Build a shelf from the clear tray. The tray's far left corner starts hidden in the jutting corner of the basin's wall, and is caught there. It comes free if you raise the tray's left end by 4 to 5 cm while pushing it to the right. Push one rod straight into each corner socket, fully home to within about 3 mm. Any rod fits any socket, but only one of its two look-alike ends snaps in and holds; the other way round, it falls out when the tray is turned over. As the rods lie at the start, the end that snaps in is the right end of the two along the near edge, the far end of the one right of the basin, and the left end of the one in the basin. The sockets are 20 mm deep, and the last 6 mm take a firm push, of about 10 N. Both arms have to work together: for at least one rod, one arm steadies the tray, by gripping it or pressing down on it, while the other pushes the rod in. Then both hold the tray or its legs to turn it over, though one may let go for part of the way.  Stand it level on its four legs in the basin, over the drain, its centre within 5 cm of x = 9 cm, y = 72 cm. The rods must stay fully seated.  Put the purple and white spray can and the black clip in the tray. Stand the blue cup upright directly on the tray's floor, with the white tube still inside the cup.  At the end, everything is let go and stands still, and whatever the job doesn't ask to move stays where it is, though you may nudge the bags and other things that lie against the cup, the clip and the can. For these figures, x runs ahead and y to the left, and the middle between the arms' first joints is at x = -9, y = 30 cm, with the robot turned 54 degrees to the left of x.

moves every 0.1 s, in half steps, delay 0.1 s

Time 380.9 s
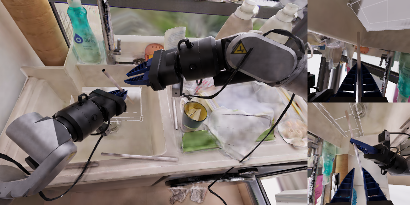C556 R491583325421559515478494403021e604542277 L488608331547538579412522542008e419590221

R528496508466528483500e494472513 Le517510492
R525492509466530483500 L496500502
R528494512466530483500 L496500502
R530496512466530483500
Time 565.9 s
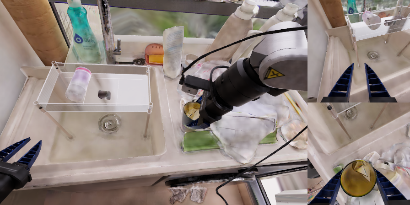C556 R546608309476597510537500593075e612511269 L430612285517544588598502480029e408550165

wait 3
R496454502
R491408504
R486382515
R487384513
R489384514
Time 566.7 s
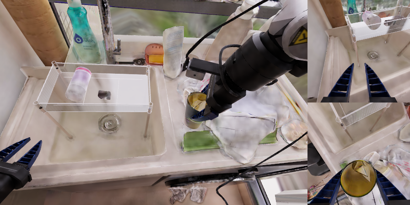C556 R544588308477597508537501593075e611506268 L430612285517544588598502480029e408550165

R489382514
R462400524503492502490
R435420533503484502490e452490548
R410458536502478501490
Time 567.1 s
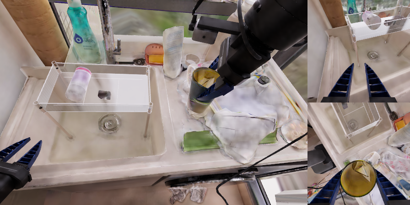C556 R537569312476597508532500595075e605501272 L430612285517544588598502480029e408550165

R395486541502474501490
R393498540500472500490
R395498541500472500490
R394498543500472500490
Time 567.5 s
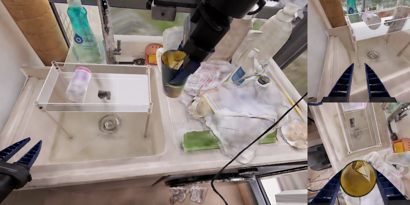C556 R516567321475597503512500599075e587502285 L430612285517544588598502480029e408550165

R392498542499474502490e385494537
R408518535499478502490e398496524
R423536533501484498490
R453552518501492498490
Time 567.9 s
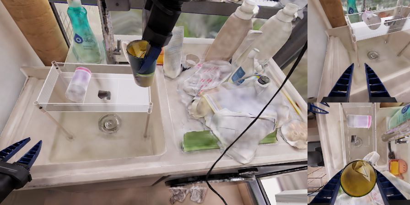C556 R497571328474597499495500600075e569503291 L430612285517544588598502480029e408550165

R474560508
R494554501
R495544497
R497522498
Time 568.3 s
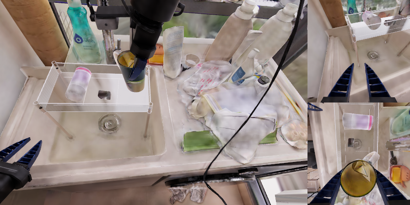C556 R493581330474597500494499600075e564507293 L430612285517544588598502480029e408550165

R498508496e494492499
Re495490497
hold
hold
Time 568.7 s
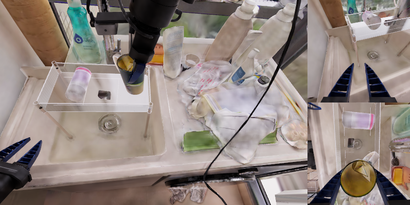C556 R493582329474597499494499600075e563507293 L430612285517544588598502480029e408550165

hold
R499504502
R499508502
R500510500
R501512498
R501512498
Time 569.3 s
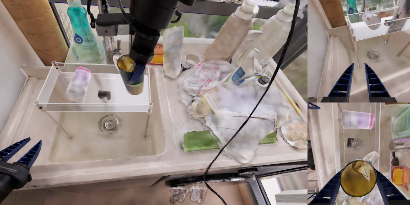C556 R493583329474597499494499600075e563508293 L430612285517544588598502480029e408550165

R500510500
R500508500e495490497
R500508500e495490497
R500500500
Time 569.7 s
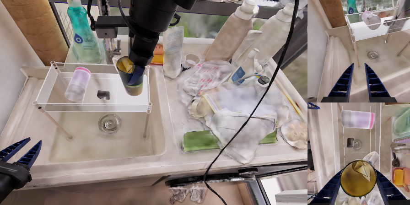C556 R493584330474596500494499600075e563507293 L430612285517544588598502480029e408550165

R500500500
hold
hold
hold
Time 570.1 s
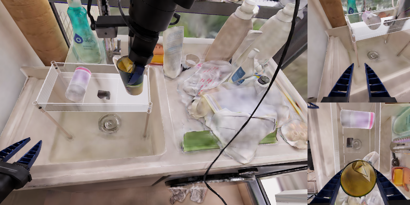C556 R493584330474597499494499600075e563507293 L430612285517544588598502480029e408550165

hold
R499502497500500500522
R501502498500500500522
R500500500500500500518
hold
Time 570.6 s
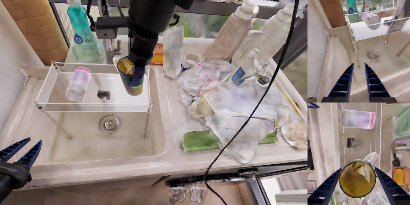C556 R493584329474597499494499600096e563506293 L430612285517544588598502480029e408550165

hold
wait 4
R512460500
R524420499
R543412491501506506500
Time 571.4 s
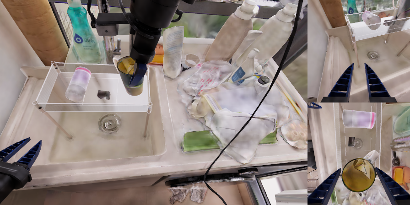C556 R495577329475597498493500600096e567504292 L430612285517544588598502480029e408550165

R557428476502508508500
R575454462500510507500
R579466452499514509500
R583474450499514509500
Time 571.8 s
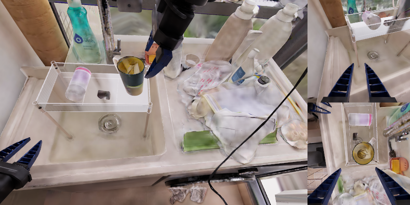C556 R509566322469595501502500600096e582497285 L430612285517544588598502480029e408550165

R584476448499514509500
R549486469500508504500
R515496491
hold
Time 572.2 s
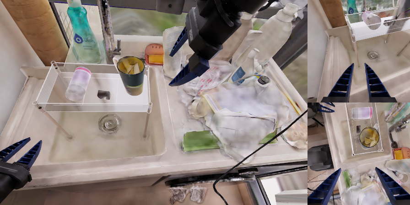C556 R519563315466594502507500600096e596496277 L430612285517544588598502480029e408550165

hold
hold
hold
hold
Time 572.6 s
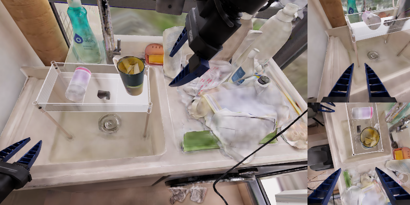C556 R519563315466594502507500600096e596496277 L430612285517544588598502480029e408550165

hold
hold
hold
hold
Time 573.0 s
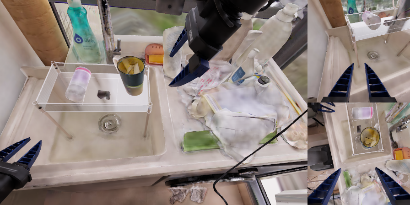C556 R519563315466594502507500600096e596496277 L430612285517544588598502480029e408550165

hold
hold
hold
hold
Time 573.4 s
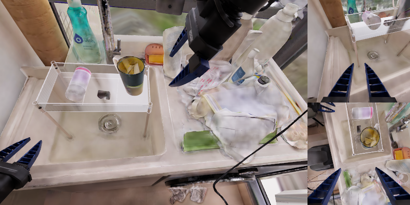C556 R519563315466594502507500600096e596496277 L430612285517544588598502480029e408550165

done
